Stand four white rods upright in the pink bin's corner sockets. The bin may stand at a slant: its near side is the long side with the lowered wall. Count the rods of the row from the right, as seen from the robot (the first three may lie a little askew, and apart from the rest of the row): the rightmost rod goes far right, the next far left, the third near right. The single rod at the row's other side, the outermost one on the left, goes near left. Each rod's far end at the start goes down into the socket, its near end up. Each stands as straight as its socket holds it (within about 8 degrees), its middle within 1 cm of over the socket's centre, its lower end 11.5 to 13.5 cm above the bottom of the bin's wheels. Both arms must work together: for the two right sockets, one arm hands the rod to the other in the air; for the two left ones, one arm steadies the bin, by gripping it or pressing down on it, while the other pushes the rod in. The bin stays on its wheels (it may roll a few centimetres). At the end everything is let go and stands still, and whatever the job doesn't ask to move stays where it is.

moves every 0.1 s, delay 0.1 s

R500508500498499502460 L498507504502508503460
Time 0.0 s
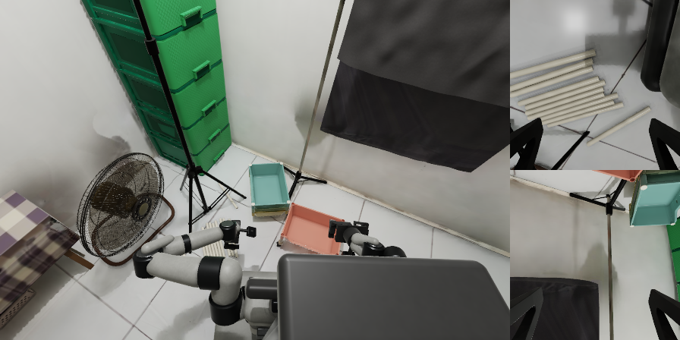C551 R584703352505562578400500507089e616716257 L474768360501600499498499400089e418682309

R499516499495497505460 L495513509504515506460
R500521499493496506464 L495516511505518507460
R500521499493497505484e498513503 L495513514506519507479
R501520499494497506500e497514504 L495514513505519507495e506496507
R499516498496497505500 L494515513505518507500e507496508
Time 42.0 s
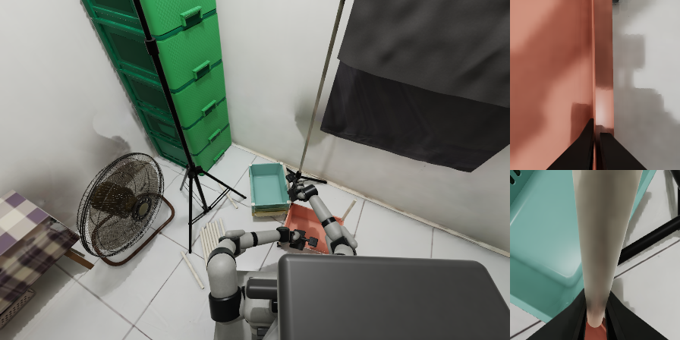C551 R551779432472584547585499553015e587723331 L568812368548587494464513408003e474727338

R504510493
R504511495
R502511496
R501510498
R500510499
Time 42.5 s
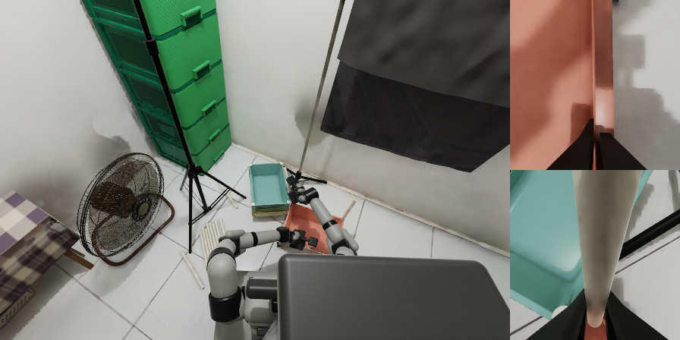C551 R552782430472584547585499553015e588724330 L568812368548587494464513408003e474727338

R500508501500501500490
R496504502502500502490
R498502500507500505490
R502502497512500508490
R507505492514501510490
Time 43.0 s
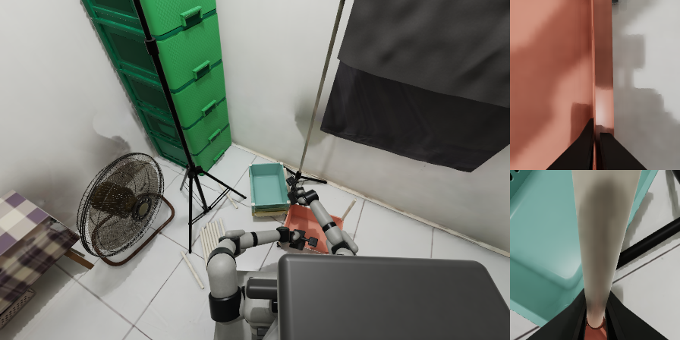C551 R550782432468579553585499553015e589727327 L568812369548587494464513407003e474727338

R511508489514502510490
R512510488513502509490
R509510489511501508490
R508512491507501506490
R508513491506501506490
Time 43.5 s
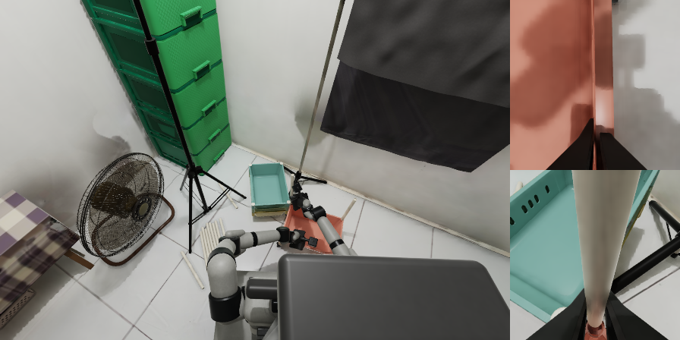C551 R552781430457555572585498552015e596738313 L568812369548587494465513407003e474727338

R508513491507501506490e500517479
R508516489507500505490
R505516490503500503490
R504515492
R504515493496501499490
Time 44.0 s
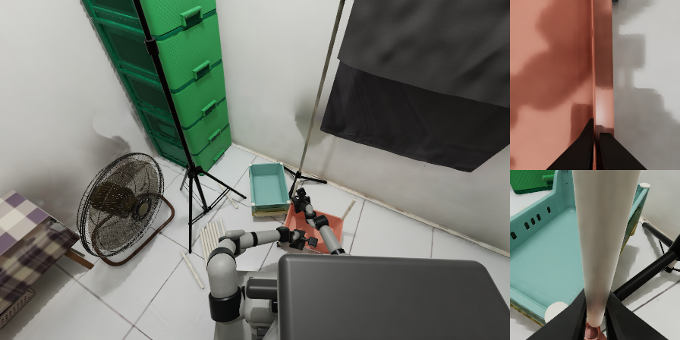C551 R553781429454542578585497552015e595742307 L568812369548587494464513407003e474727338

R504515493496501499490
R504515493496501499490
R504515493497501499490
R504515493497500499490
R504515493497500499490
R504506493496501499490
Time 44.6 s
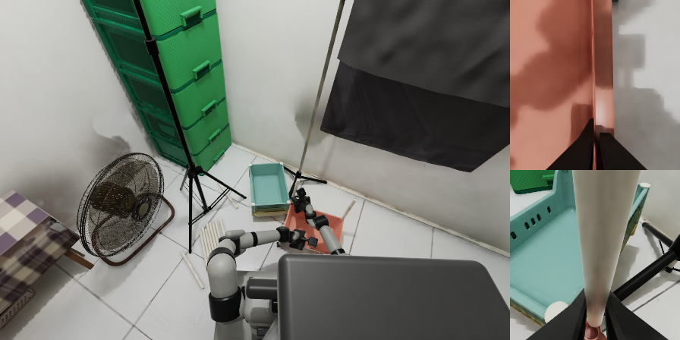C551 R553781429454542578585497552015e596742307 L568812369548587494464513407003e474727338

R504498493496501500490
R504490494
R503483498
R503476501
R503473503
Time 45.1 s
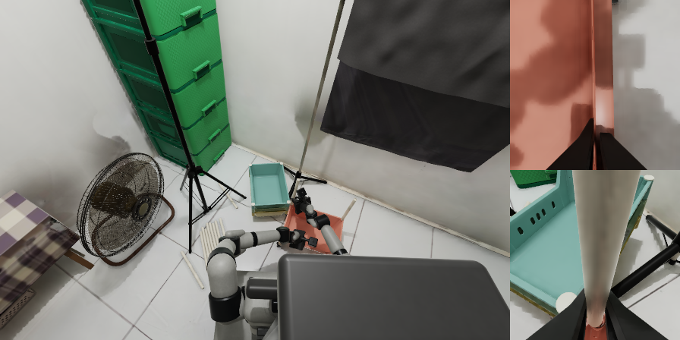C551 R554779426454546575585500552015e598741306 L568812369548587494464513407003e474727338

R502481503
R502488504
R502493502
R502494502
R502494502
R502494502
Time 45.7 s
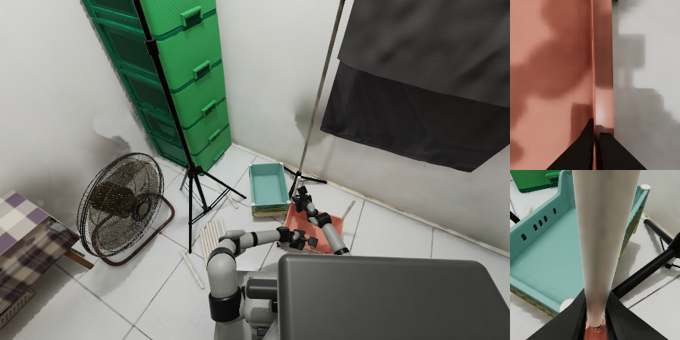C551 R554775426454546576585500552015e599740306 L568812369548587494464513407003e474727338

R501495502
R501497501
R500498501
R500498501
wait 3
R496498506494500495490
R492497512487500491490
R485491518485499490490
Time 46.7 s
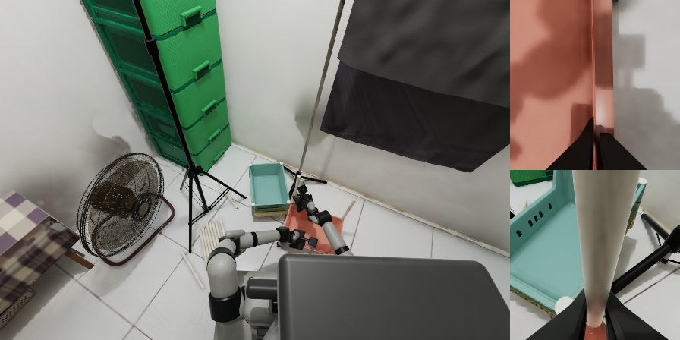C551 R555775428458556571586499551015e598736311 L568812369548587494464513407003e474727338

R483490518485499491490
R484493516485499490490
R484495515484499490490
R482495514484498490490
R482495514485498490490
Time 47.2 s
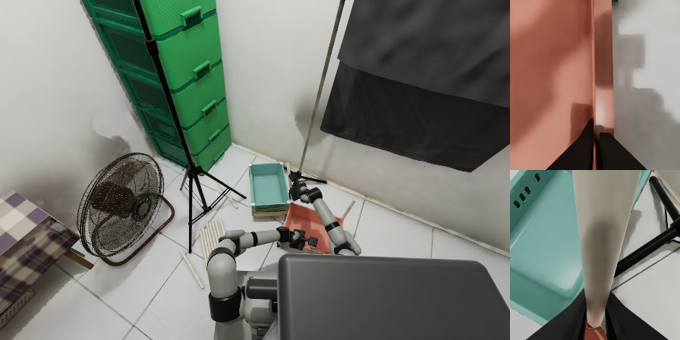C551 R551773435469578554586499550015e589725329 L568812369548587494464513407003e474727338

R485496508491498494490
R490501501497498498490
R497510496
R501519493497499499490
R502518493497500499490
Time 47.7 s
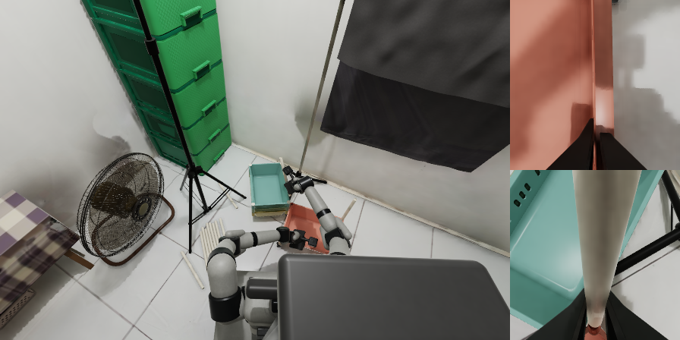C551 R547772438474585545586499552015e580716338 L568812369548587494464513407003e474727338

R501515494
R500513495
R501514495498499499490
R500512496
R500509496
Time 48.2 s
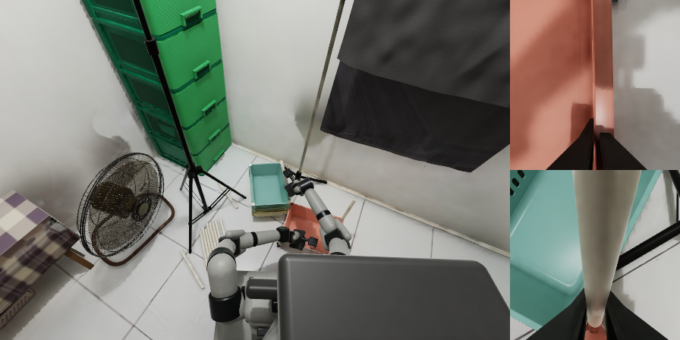C551 R548777437476587543586499551015e580717337 L568812369548587494464513407003e474727338

R497505497
R497505498
R497505497
R497505497
R497503498
R498503498
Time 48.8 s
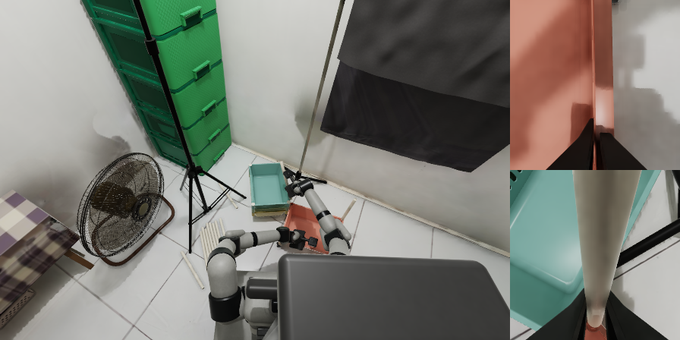C551 R548777436475587543586499552015e580717337 L568812369548587494464513407003e474727338

R499503499
R500502499
hold
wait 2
R499500502
R498501505
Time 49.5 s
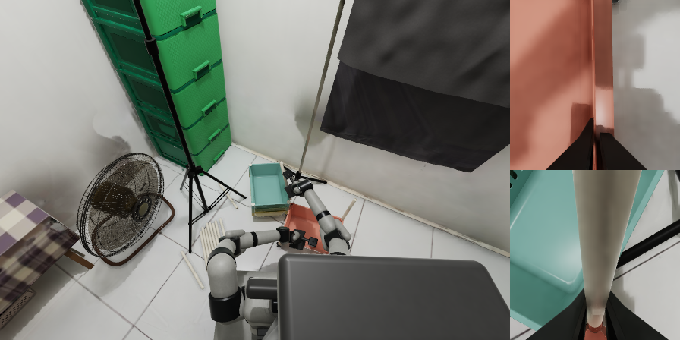C551 R548778436475587542585499552015e580717338 L568812369548587494464513407003e474727338

R497500504
R497496503
R498495503
R498495503
R498495503
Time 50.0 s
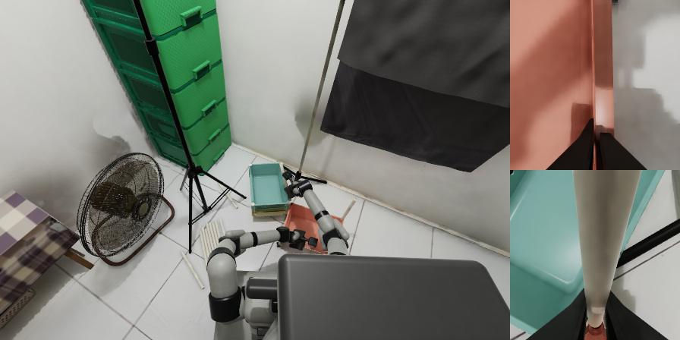C551 R548780436475588541586500552015e579717338 L568812369548587494464513407003e474727338

R499496502
R500498501
hold
hold
R503500496
R506501492
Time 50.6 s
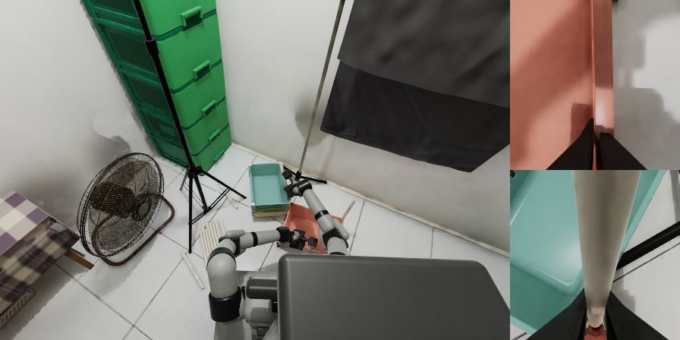C551 R547779437475587542585499552015e579717338 L568812369548587494464513407003e474727338

R510504488
R515512484
R514515484498502499490
R511513487
R508512491
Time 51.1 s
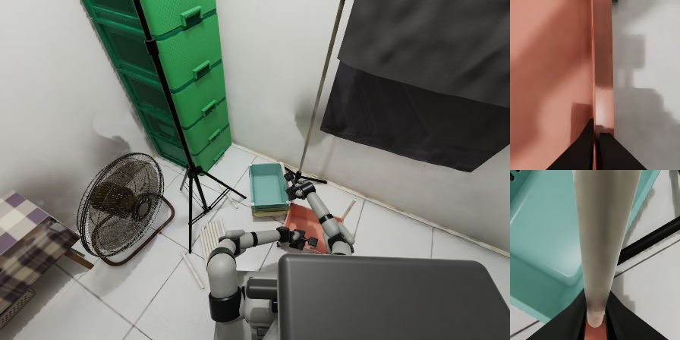C551 R549779432473586543585500553015e584720334 L568812369548587494464513407003e474727338

R508512493
R506512495
R504512496
R503511498
R502510500
